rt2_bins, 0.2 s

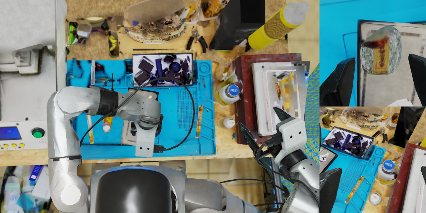R 164 -278 269, 75 33 -57, 39 -92 -3, 82. L 129 -22 40, -33 4 -94, 10 99 1, 51. Camera 146 -1 901, 7 -8 -99, -1 -100 8

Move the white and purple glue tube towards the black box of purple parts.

0 128 128 128 128 128 128 0 139 129 137 126 117 98 95
